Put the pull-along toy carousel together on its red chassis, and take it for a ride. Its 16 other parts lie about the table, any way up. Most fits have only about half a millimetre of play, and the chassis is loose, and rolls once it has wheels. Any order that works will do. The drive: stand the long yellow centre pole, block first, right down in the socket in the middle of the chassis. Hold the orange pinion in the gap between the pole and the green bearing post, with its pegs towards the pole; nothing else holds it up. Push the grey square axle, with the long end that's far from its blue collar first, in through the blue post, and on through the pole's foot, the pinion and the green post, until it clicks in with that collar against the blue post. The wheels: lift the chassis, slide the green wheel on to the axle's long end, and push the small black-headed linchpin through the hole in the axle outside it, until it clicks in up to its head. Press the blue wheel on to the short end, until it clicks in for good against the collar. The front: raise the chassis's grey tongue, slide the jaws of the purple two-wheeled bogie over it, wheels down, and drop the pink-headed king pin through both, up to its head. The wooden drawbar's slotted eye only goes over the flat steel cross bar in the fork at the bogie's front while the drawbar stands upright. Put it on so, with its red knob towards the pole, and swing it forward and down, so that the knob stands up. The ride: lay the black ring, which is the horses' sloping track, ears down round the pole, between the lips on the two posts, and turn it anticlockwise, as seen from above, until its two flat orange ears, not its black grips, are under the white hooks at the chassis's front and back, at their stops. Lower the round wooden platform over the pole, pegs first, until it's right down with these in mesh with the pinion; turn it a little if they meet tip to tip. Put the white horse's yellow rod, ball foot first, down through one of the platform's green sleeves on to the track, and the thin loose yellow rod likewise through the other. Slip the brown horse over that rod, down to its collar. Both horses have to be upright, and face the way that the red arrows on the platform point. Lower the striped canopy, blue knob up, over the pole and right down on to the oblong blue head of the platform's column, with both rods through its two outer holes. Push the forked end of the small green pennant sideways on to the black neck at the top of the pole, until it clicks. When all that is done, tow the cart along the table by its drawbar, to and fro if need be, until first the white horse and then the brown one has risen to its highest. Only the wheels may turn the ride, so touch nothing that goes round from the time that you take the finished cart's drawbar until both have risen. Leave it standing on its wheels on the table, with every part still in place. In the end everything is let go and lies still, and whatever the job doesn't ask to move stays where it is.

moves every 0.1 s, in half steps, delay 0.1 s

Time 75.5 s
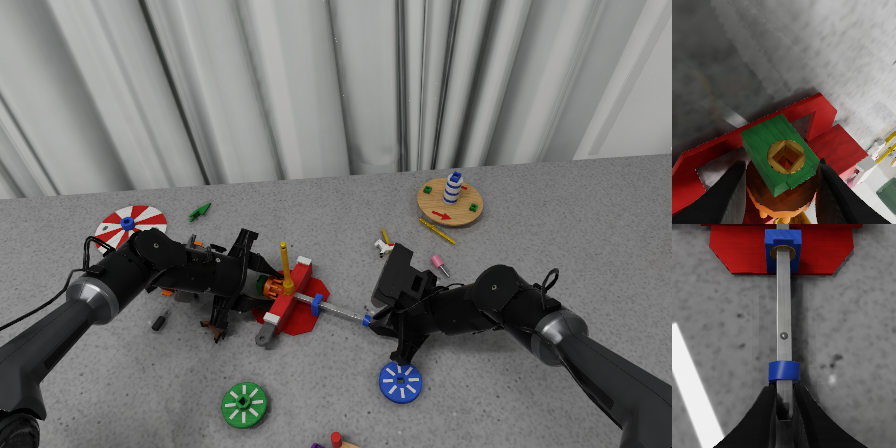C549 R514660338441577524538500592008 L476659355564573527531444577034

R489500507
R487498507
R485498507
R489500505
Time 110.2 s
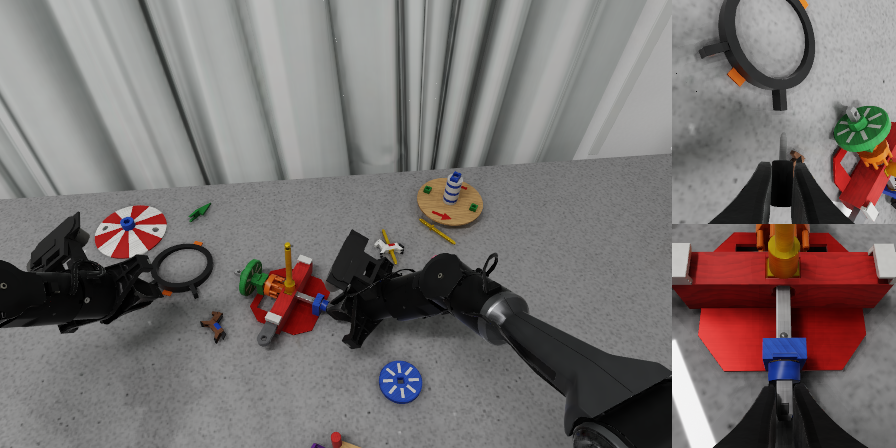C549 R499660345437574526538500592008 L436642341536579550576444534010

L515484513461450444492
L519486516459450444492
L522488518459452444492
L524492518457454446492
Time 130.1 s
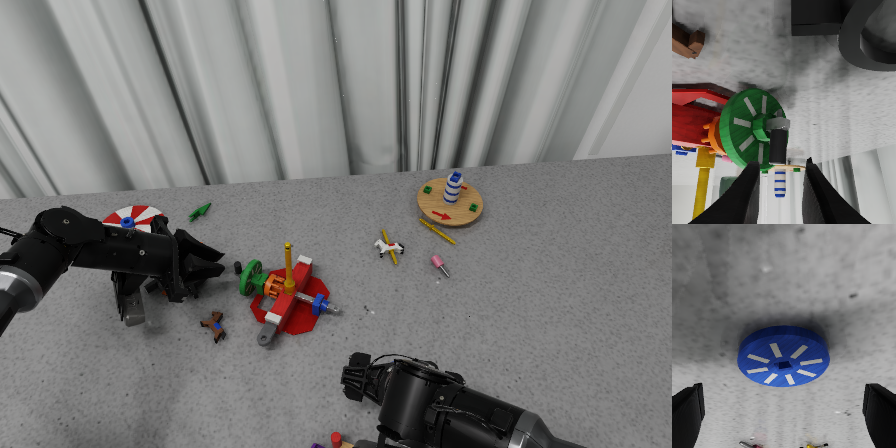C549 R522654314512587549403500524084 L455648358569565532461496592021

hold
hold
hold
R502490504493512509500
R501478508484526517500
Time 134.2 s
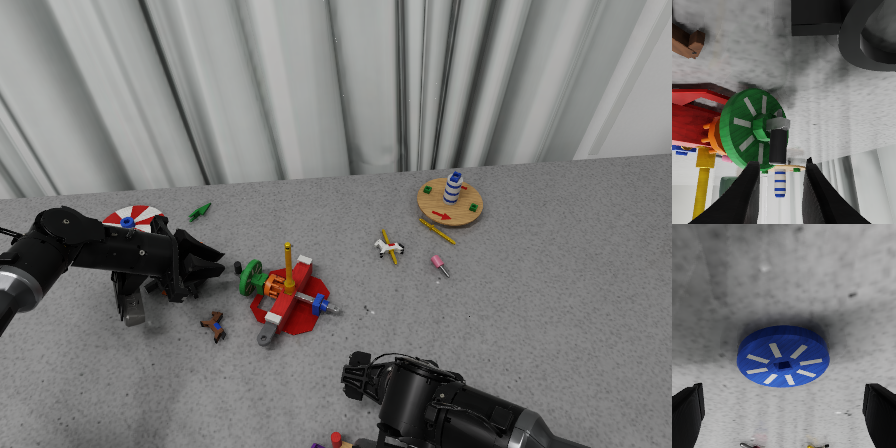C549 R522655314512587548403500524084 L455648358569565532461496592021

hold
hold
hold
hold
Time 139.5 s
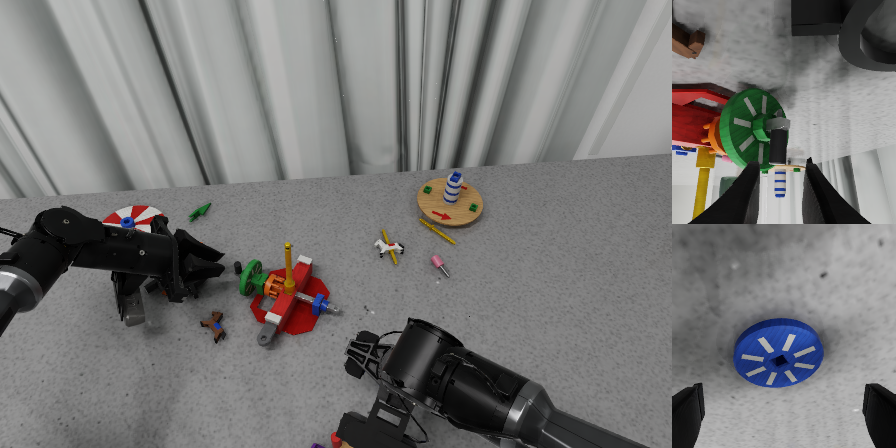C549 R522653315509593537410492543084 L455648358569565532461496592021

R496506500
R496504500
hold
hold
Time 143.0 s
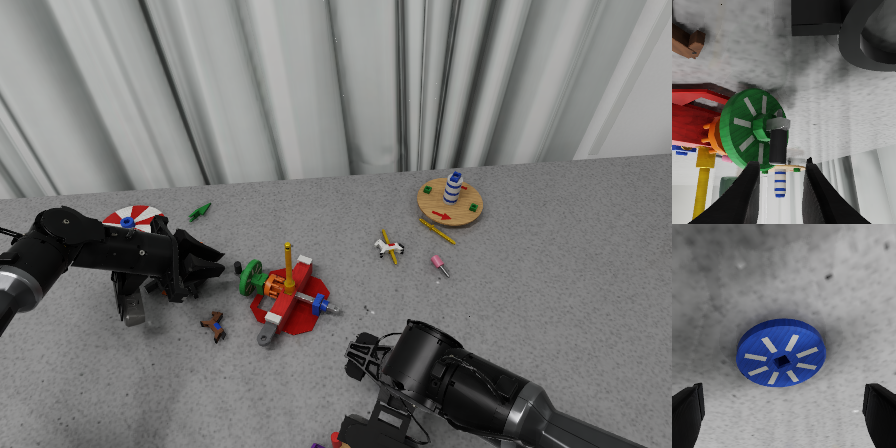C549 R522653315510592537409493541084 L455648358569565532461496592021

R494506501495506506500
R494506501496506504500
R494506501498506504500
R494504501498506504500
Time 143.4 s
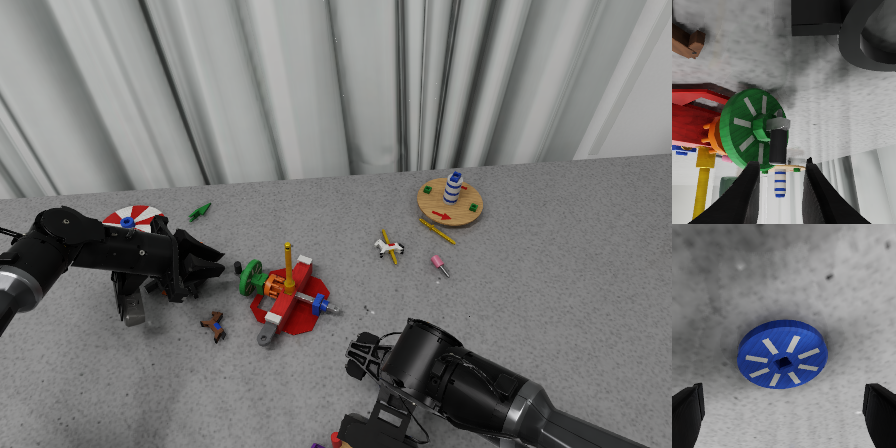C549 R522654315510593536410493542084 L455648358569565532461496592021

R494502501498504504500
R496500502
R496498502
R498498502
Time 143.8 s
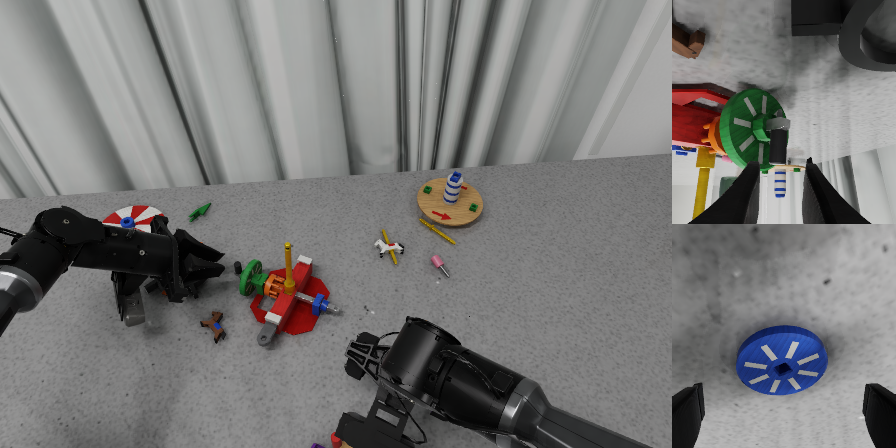C549 R522654315509593535411493544084 L455648358569565532461496592021

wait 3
R502490498509488493500
R505480494515478485500
R505486494518472484500
R507498493516474483500
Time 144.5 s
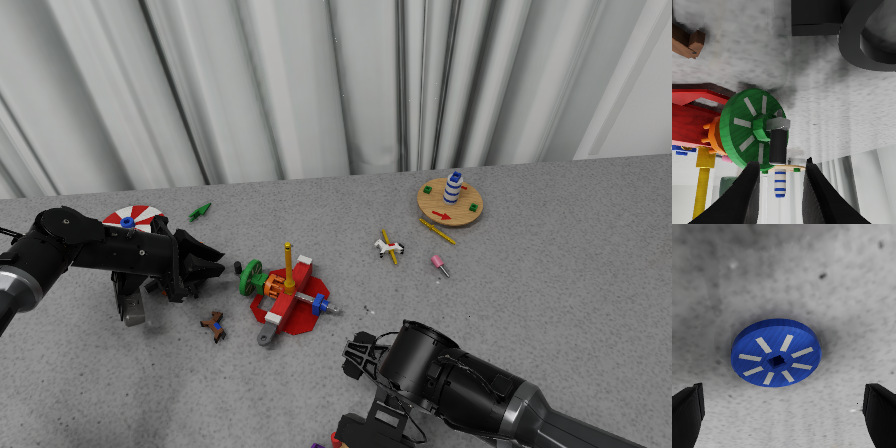C549 R521652315510591541407493537084 L455648358569565532461496592021

R509510493512478483500
R507510495511480485500
R504508496511480487500
R504504498509486491500
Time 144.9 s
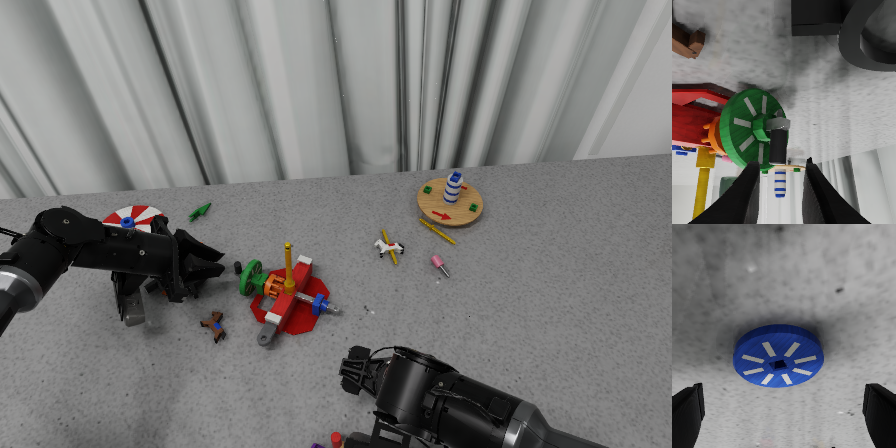C549 R521654314511588546404498527084 L455648358569565532461496592021

R506500499507490495500
R508498499504494496500
R508498497502494496500
R508498499503496494500
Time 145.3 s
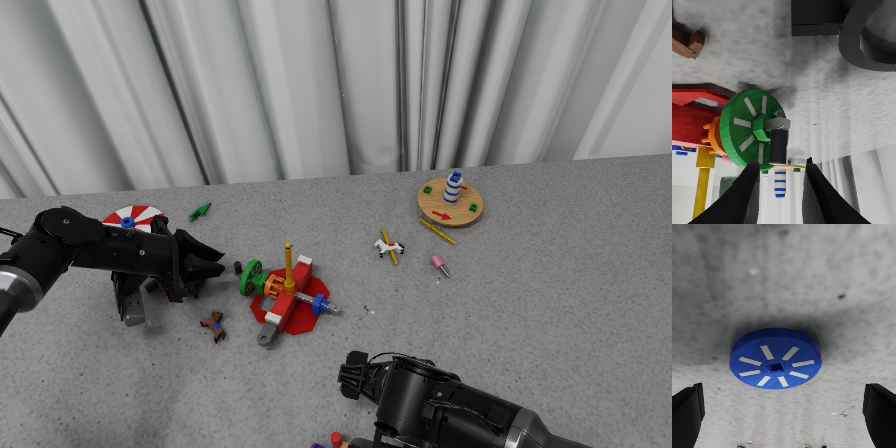C549 R521655314510587548403498525084 L455648358569565532461496592021

R508498499503496494500
R508498499502496496500
R506500499
hold
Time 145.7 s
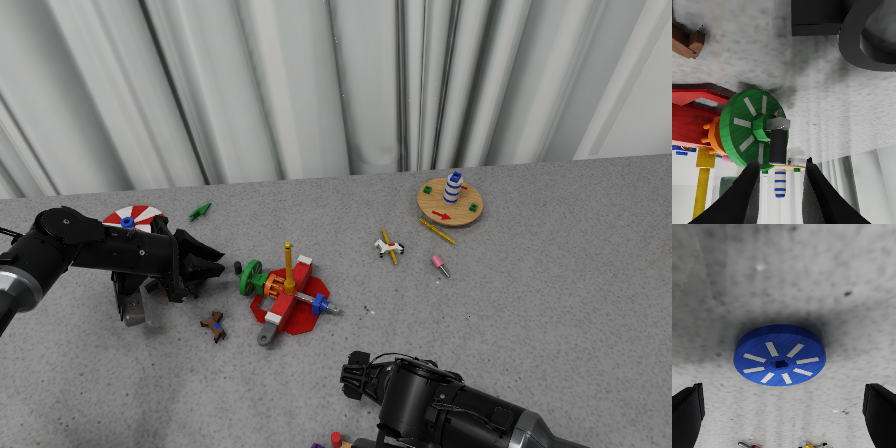C549 R522654314511587549403499524084 L455648358569565532461496592021

hold
hold
hold
R500488502493514507500
R502478504487526515500
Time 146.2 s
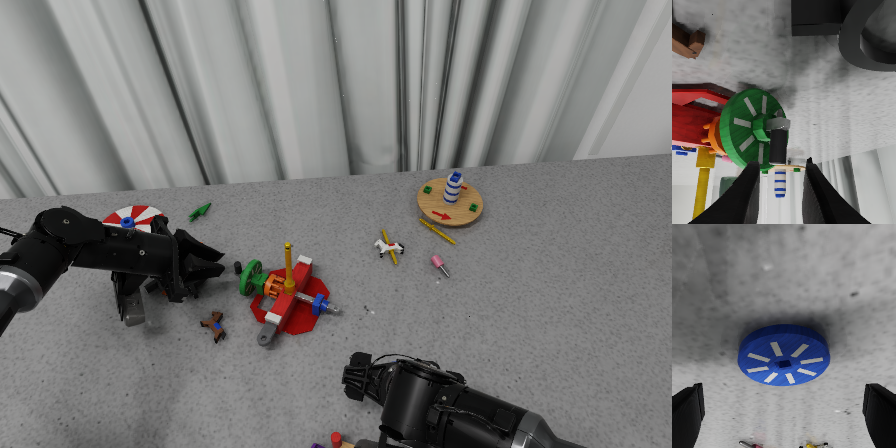C549 R522654314511587549403499524084 L455648358569565532461496592021

R497478506482532520500
R498490504480532520500
R496506502483524512500
R496516502487516509500
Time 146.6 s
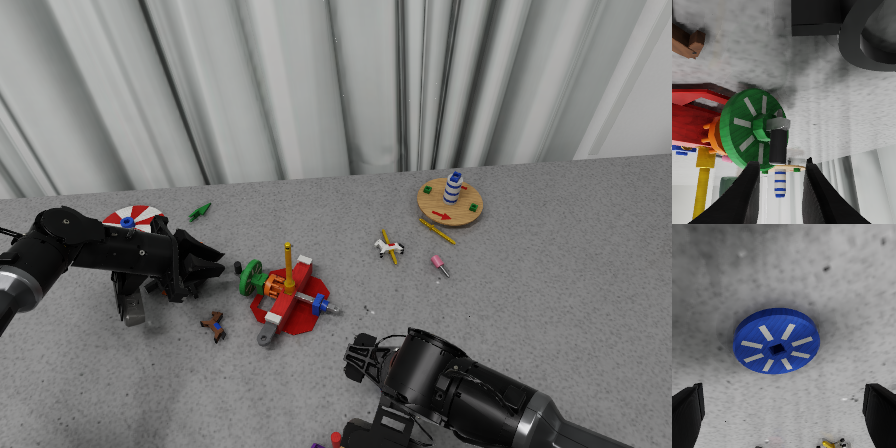C549 R521651315508591541407492537084 L455648358569565532461496592021

R496520502489512505500
R494518501491510505500
R494514501493510505500
R496510500495508506500
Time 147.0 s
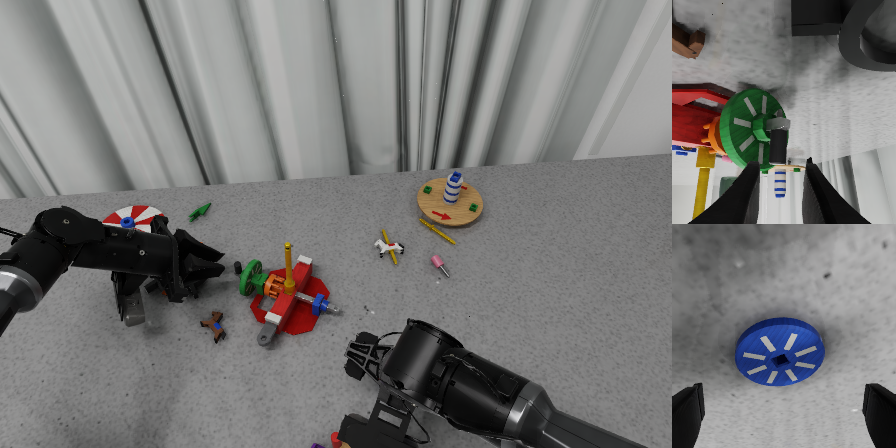C549 R522653315509592537409493541084 L455648358569565532461496592021

R496506500495508506500
R496506500496506504500
R496506500496506504500
R496506500496506504500
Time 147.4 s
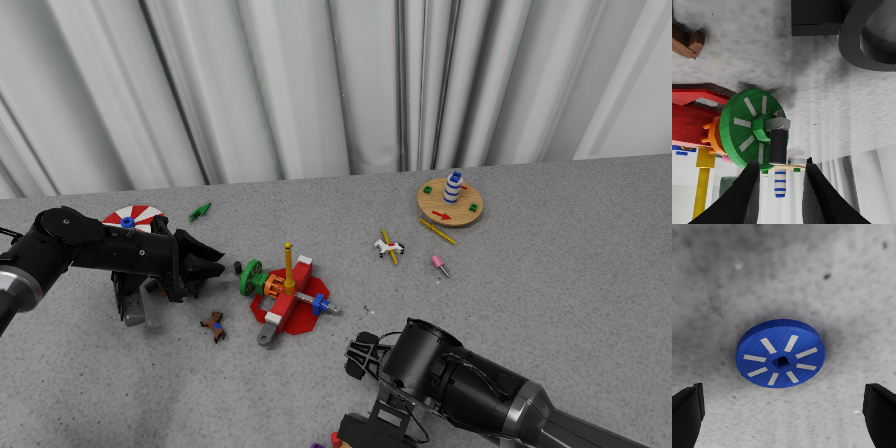C549 R522653315509593537409493542084 L455648358569565532461496592021

R496506502498506504500
R496502502
R496500502
R496498502
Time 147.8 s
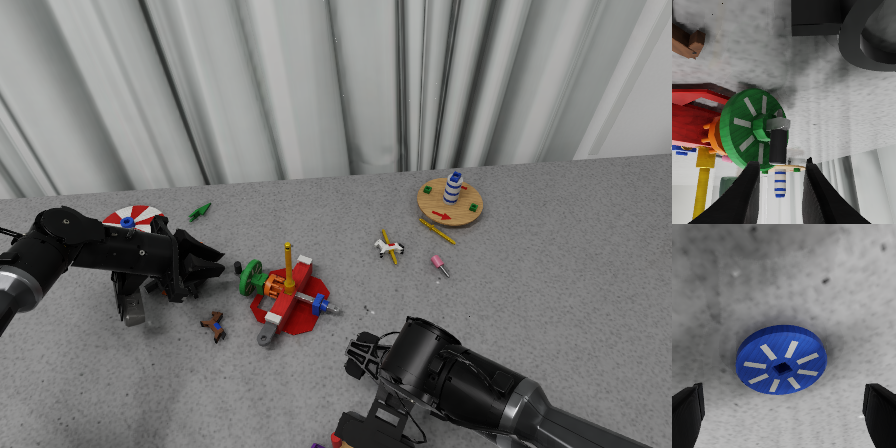C549 R522654315509593535411492544084 L455648358569565532461496592021

R496498502
R498498502
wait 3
R502488498509488493500
R504478496515476485500
R505486494518472484500
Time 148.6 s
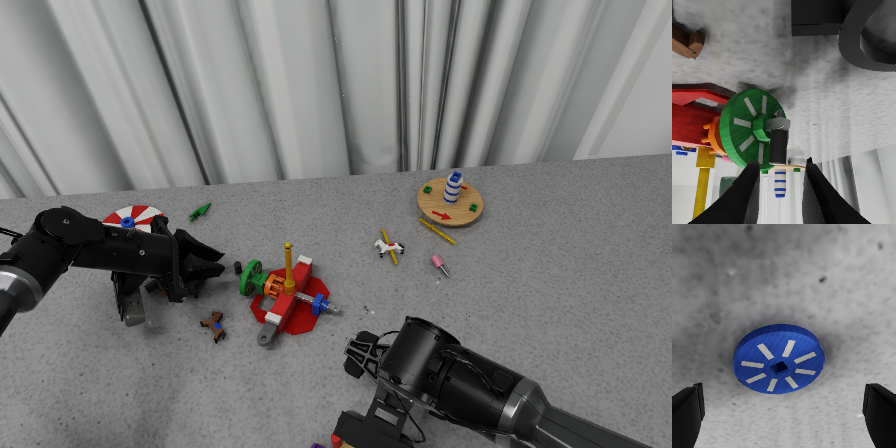C549 R521653315509592538409492542084 L455648358569565532461496592021

R507498493516472481500
R509510493512476483500
R508510497511478485500
R506508497511480487500
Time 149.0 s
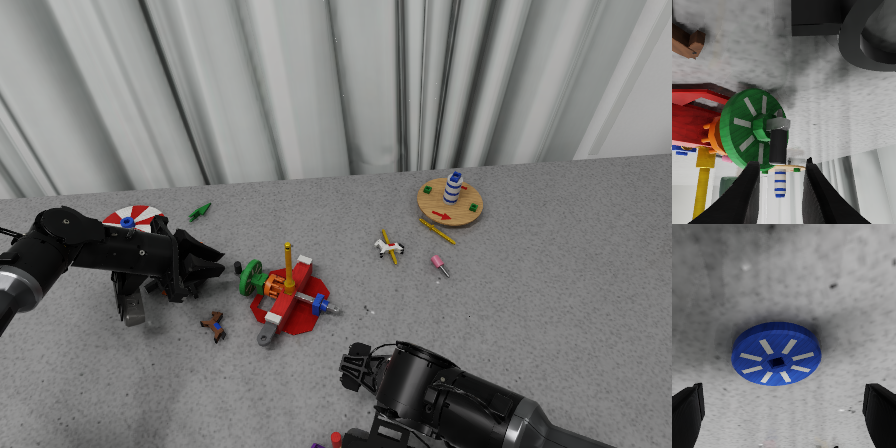C549 R521654314511589544405496531084 L455648358569565532461496592021

R506504497509486491500
R506500499505490492500
R508498499503494494500
R508498499503494494500
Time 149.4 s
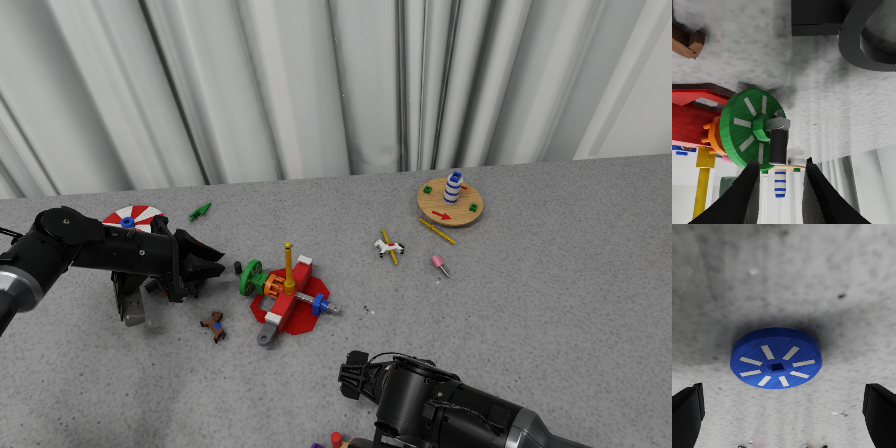C549 R521655314510587547403498526084 L455648358569565532461496592021

R508498499503494494500
R508498499503494494500
R508500499502496496500
R506500499
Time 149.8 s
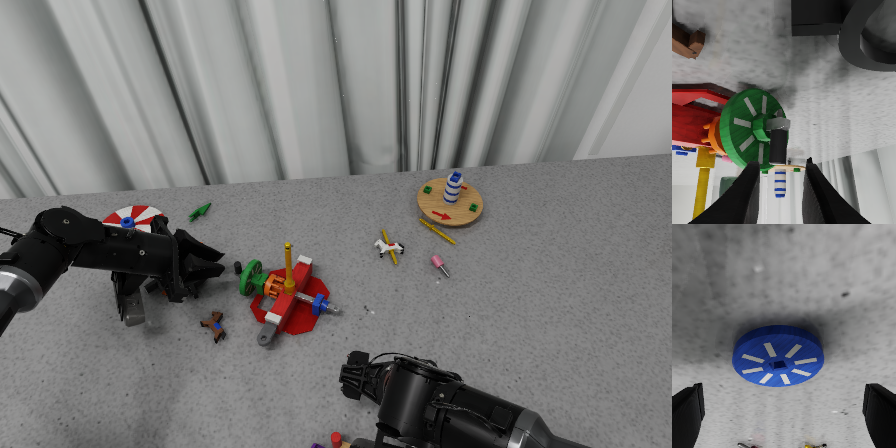C549 R521654314511587548403499524084 L455648358569565532461496592021

hold
hold
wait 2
R500490502493514507500
R499478506486526517500
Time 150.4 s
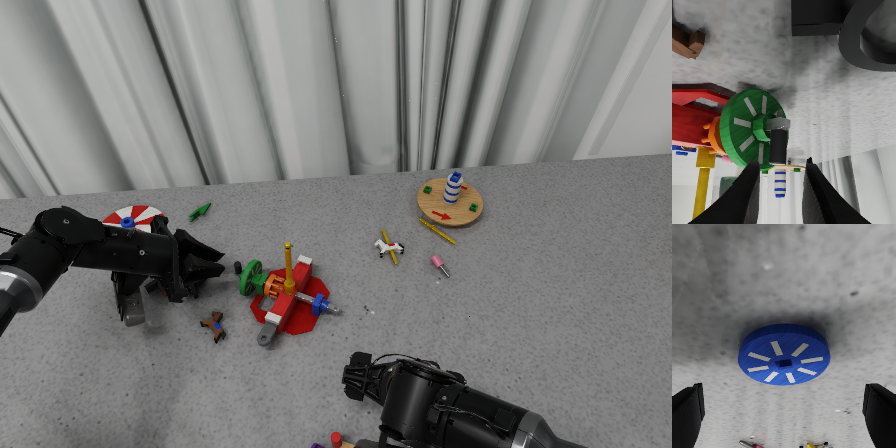C549 R522654314511587549403499524084 L455648358569565532461496592021

R495478506482532520500
R498488504480532520500
R496506502483524512500
R496516502487516509500
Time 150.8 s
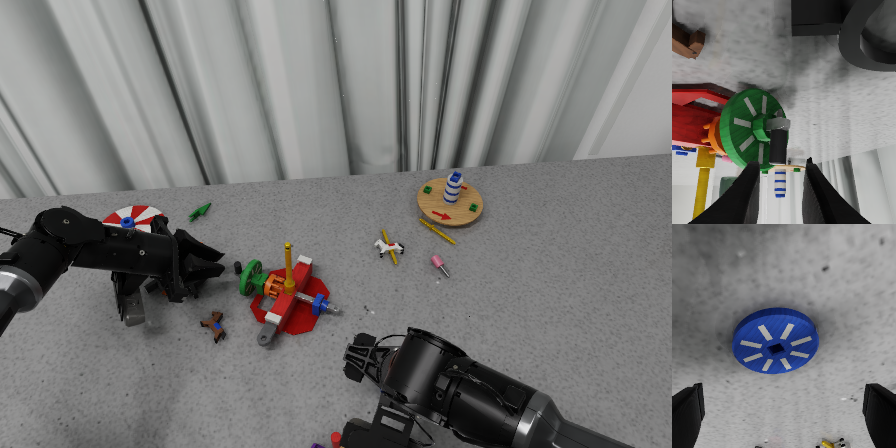C549 R521651315508591541407492537084 L455648358569565532461496592021

R494520501489512505500
R494518503491510505500
R494514501493510505500
R496508502495508506500
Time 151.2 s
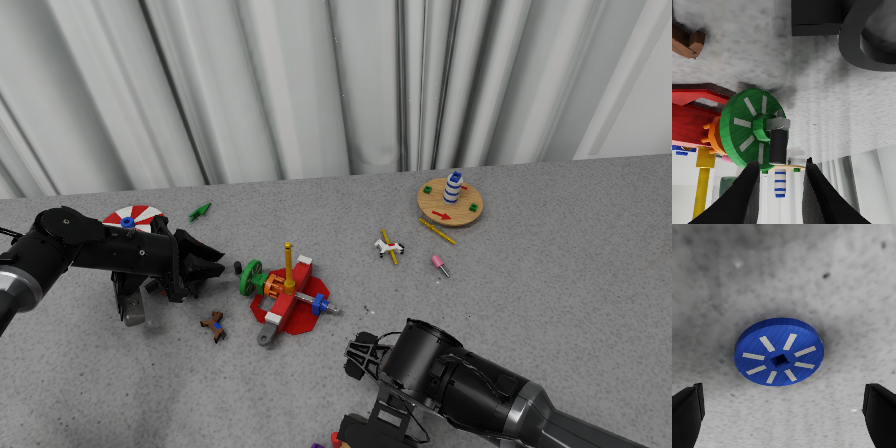C549 R522653315509592537409493541084 L455648358569565532461496592021

R494506501495508506500
R494506501495506506500
R494506499498506504500
R494506501498506504500
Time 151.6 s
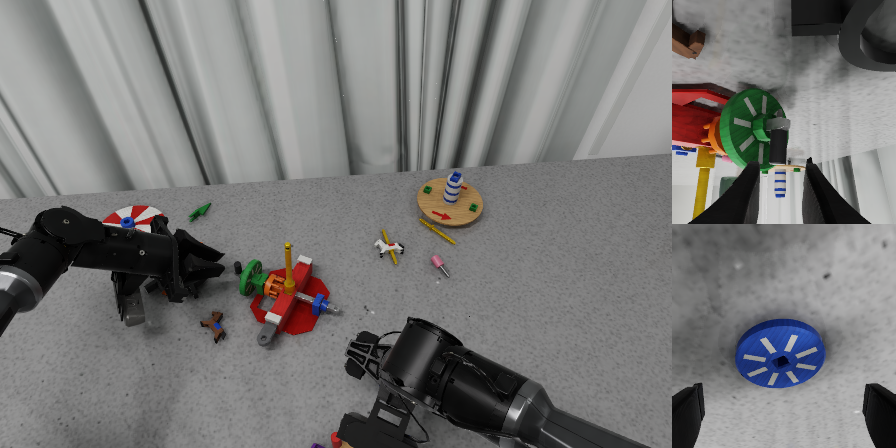C549 R522653315509593536410493542084 L455648358569565532461496592021

R494504501498504504500
R496502502
hold
hold
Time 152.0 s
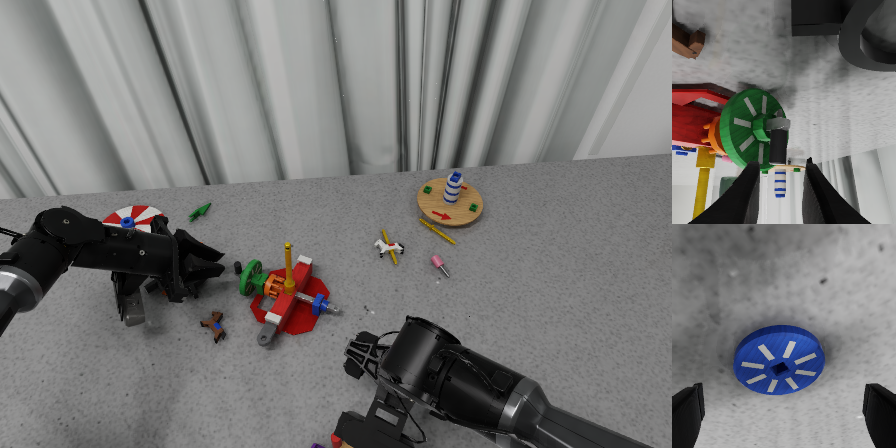C549 R521654315509593535411492544084 L455648358569565532461496592021

hold
R500488498509488493500
R505478494515478485500
R505486494518474484500
R509498493516474483500
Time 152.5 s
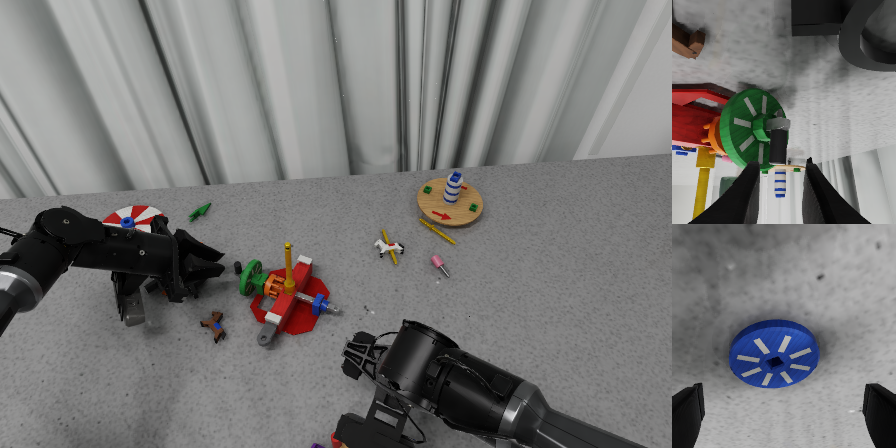C549 R520652315509591541407493537084 L455648358569565532461496592021

R509508493512478483500
R506510497511480485500
R504508496511480487500
R506504497509486491500
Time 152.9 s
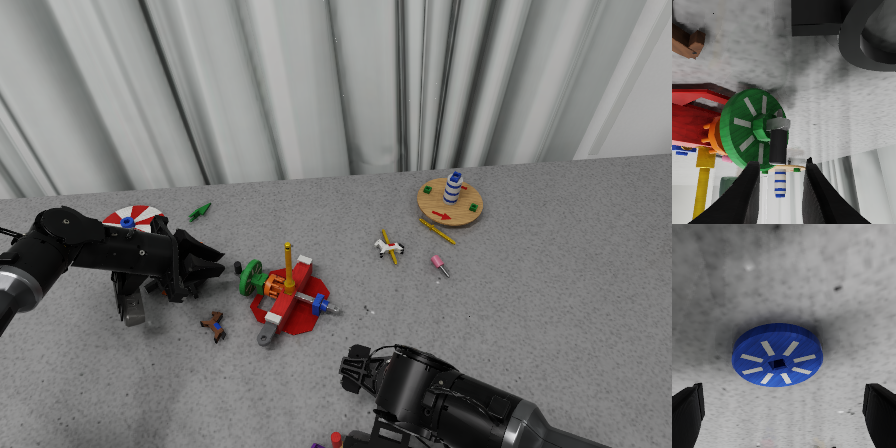C549 R521654315511588546404498528084 L455648358569565532461496592021

R506500499507490495500
R508496499505494494500
R508496499505494494500
R508496499505496494500
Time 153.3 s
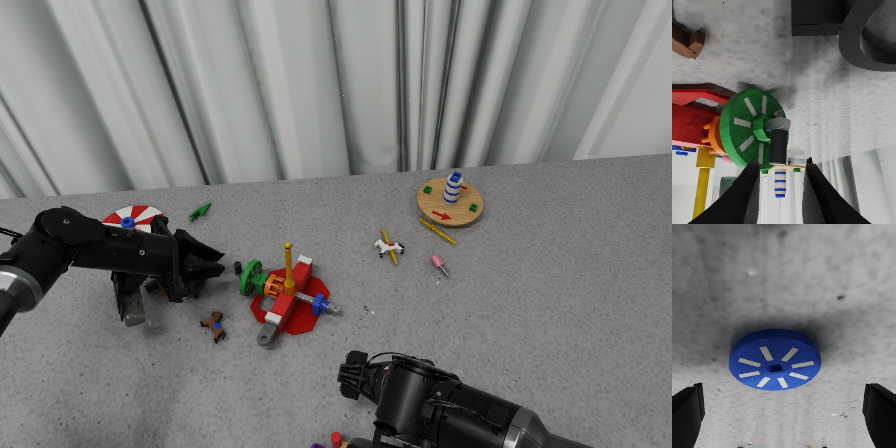C549 R521655314510587547403498525084 L455648358569565532461496592021

R508496499502496496500
R508498499
R506500499
hold
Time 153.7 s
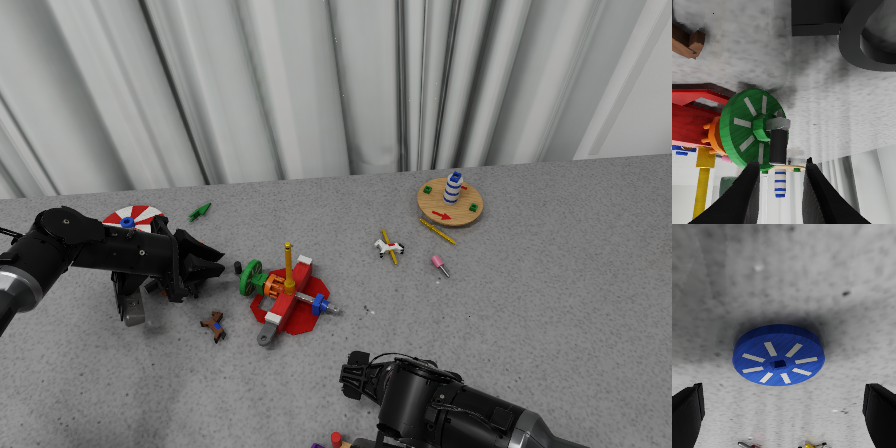C549 R521654314511587548403498524084 L455648358569565532461496592021

hold
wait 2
R501512508
R503526514
R504534520
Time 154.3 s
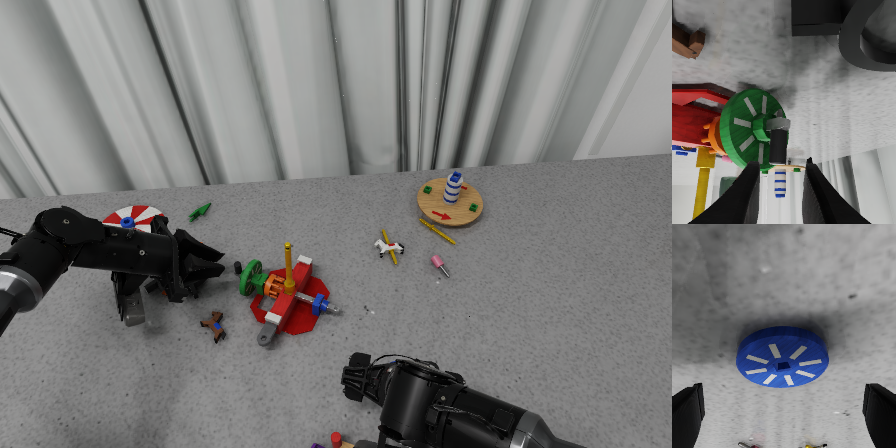C549 R522655314511587549403499523084 L455648358569565532461496592021

R506540525
R506538523
R504534520
R503524514
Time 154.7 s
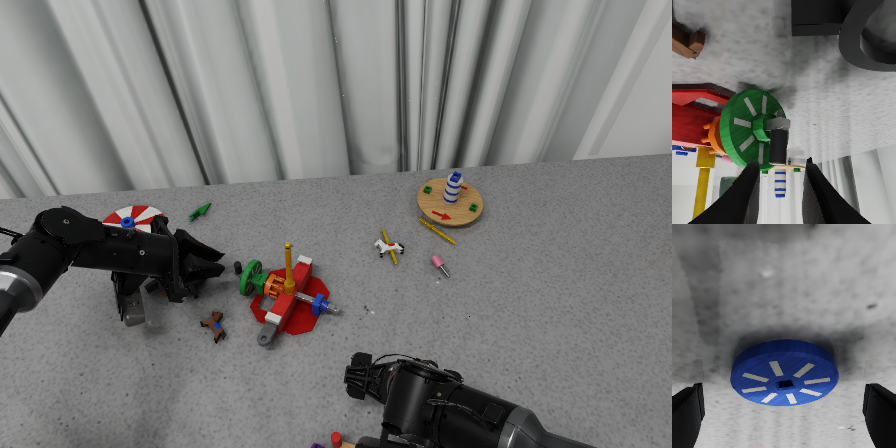C549 R523660317510587549402499522084 L455648358569565532461496592021

R503520512
R503514508
R503510506
R502508504
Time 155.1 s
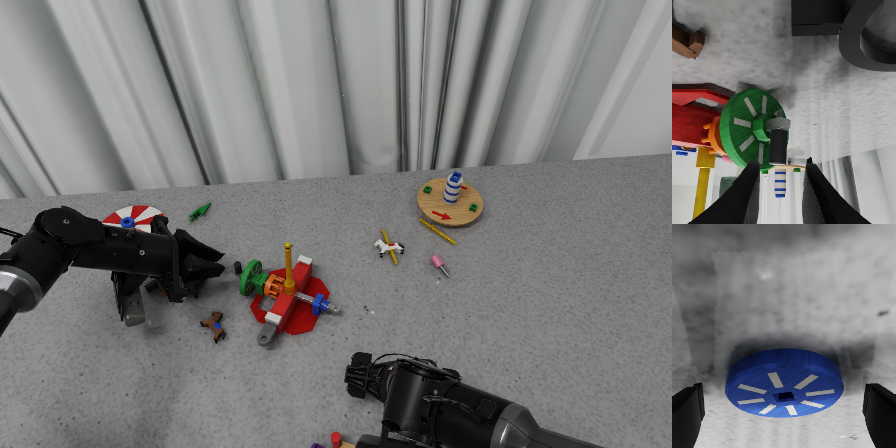C549 R523662318510586549402499521084 L455648358569565532461496592021

R502508504
R502508504
R502508504
R502506504
hold
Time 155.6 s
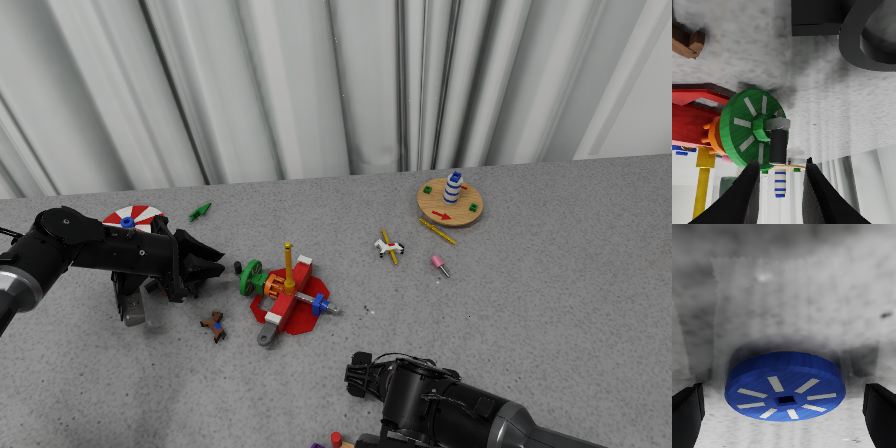C549 R523663319511587549403499523084 L455648358569565532461496592021

hold
hold
hold
R500500500500500498460
R500500500500500498460
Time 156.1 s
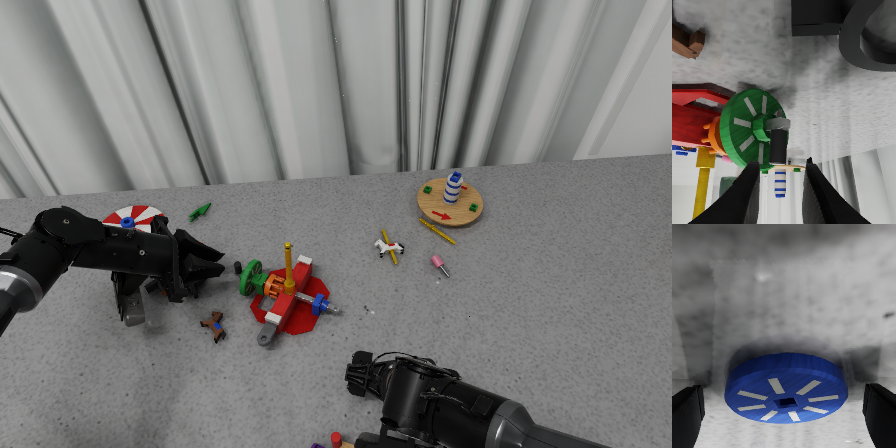C549 R523663319511587549403499523077 L455648358569565532461496592021

R500500500500500500460
R498498498500500500460
R498498498500500500460
R498500498500500500460
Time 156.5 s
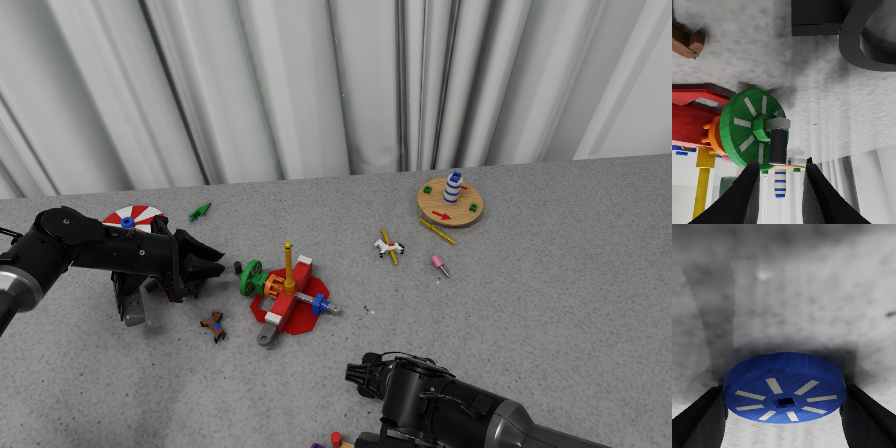C549 R523663319511587549403500523059 L455648358569565532461496592021

R498500500
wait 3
R498470498 L481484468510514519500
R498440498 L462466436521528538500
R505416484487516515490 L463468420529542551512
R515406467475534530490 L473480421531548555512
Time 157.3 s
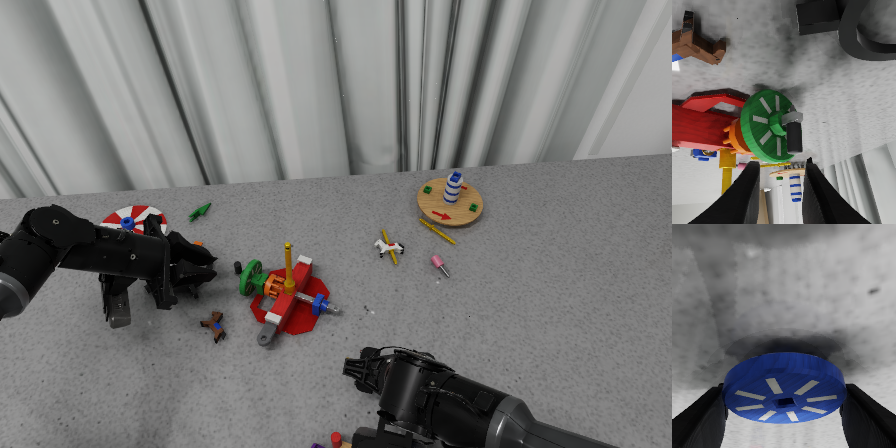C549 R522659320511587548403498525059 L452644352564570531470486594024

R508424463468544545490 L488500433531550555505
R495444467465546553490 L498512440531552555500
R480460476466546559490 L502516452533554555500
R471466483468548561490 L501518464535554555500
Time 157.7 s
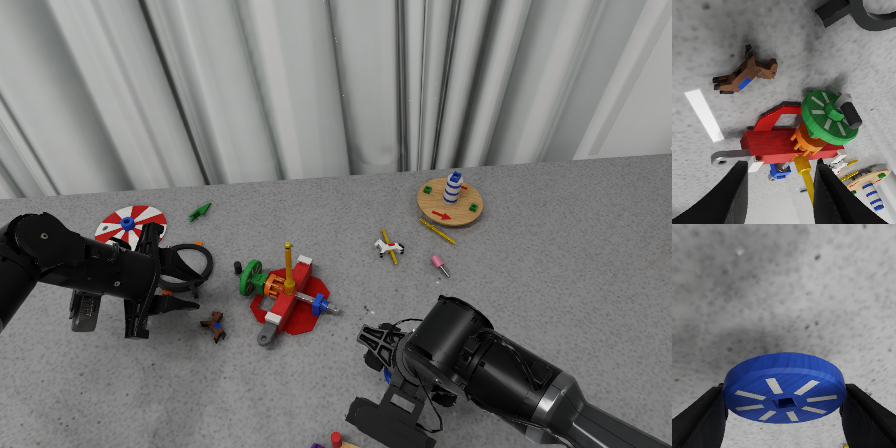C549 R523647315498596529417483552059 L452641337549583526510464593032

R467468487466550561490 L502516476537554554500
R463468491466552561490 L503516486539554554500
R460466496464552563490 L505516494539554552500
R460466502464554563490 L506514501541556552500
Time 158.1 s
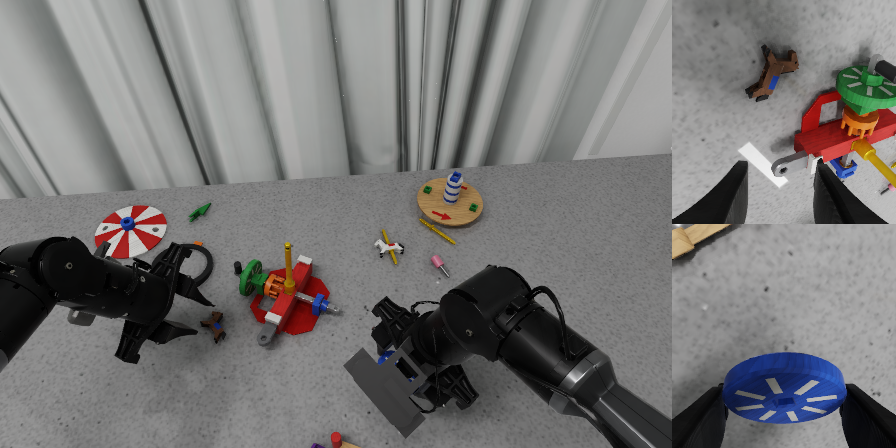C549 R520645314480597516438475575059 L454641331538588528544457579032

R459466508462554563490 L509512509543556552500
R459466514460554565490 L513510515545558552500
R462470521458554564490 L516508522546558550500
R463474527456552566490 L520506526546558548500
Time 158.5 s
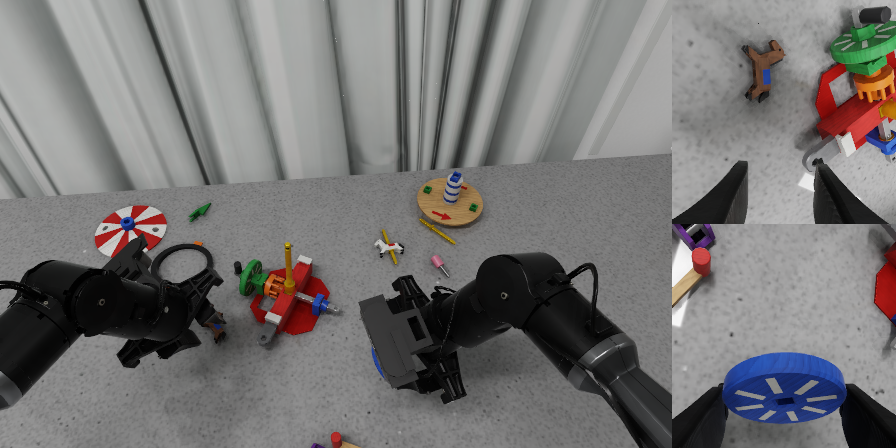C549 R516641317454588508476479595059 L458643328526590535578459547032

R467476533456552566490 L525506532546556546500
R472474542455552568490 L529504537546554544500
R479476552457554568490 L531502539544552540500
R486478563459554569490 L534504541543550538500
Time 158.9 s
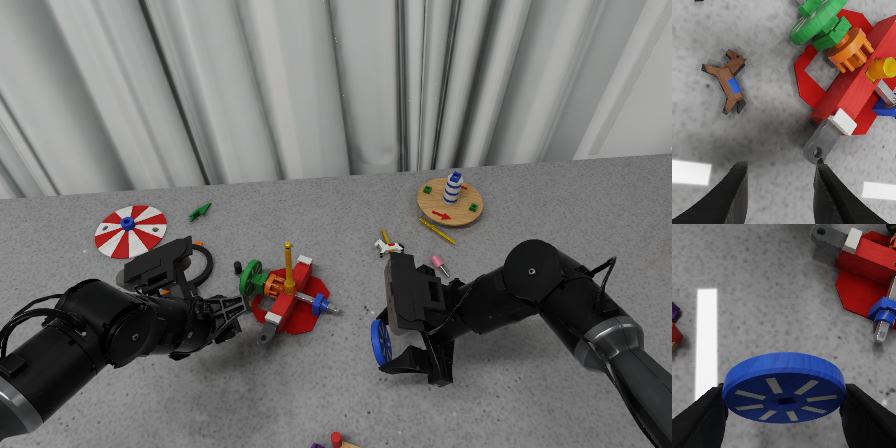C549 R515642321436576505503496600059 L463644328521588543593469519032

R494488568466552563490 L536506544539548534500
R501494572475550558490 L540510546537546534500
R502500560481540548490 L540514548535542531500
R503502553490532541490 L540516548533538529500
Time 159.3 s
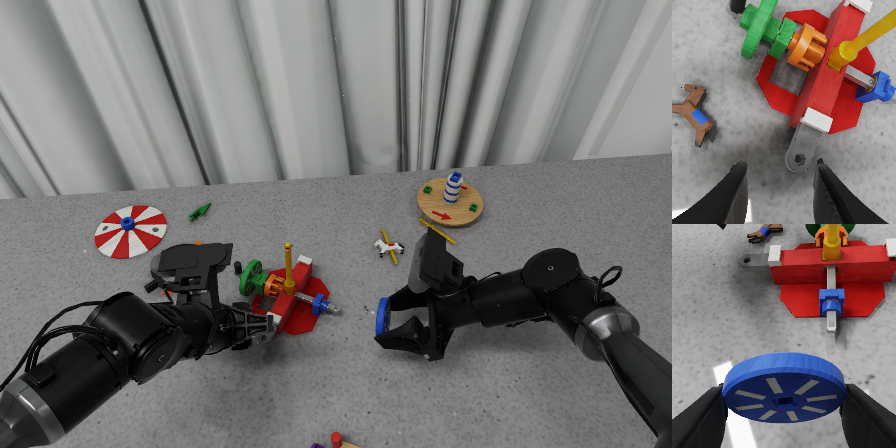C549 R517646332422561513529518594059 L468645330520584551598481493032

R497490534495522532490 L540518548532536525500
R492476519500514524490 L540518548530534523500
R489464511502508520490 L536518548528532521500
R487462507502504520490 L534518547526528519500
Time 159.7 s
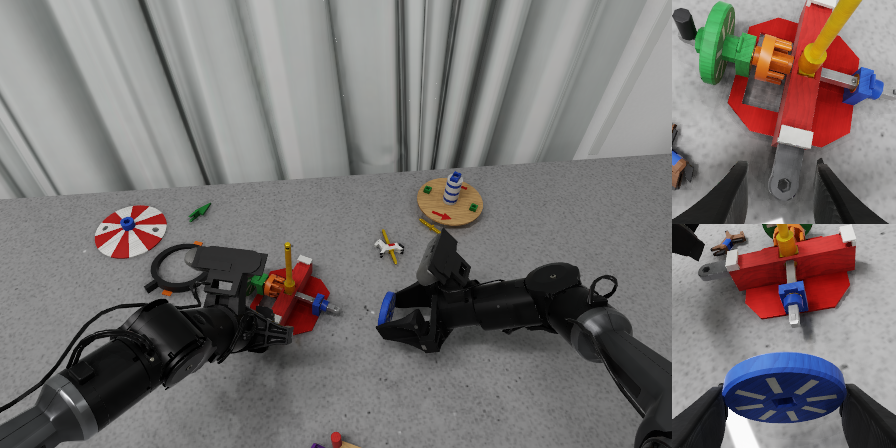C549 R518650336419556518537524590059 L474649334520581555597493475032

R487462505502504520490 L530514545525524516500
R487462505502504520490 L526512543523522514500
R488466503502504518490 L521502536521518510500
R490472501501502514490 L517494530519516508500
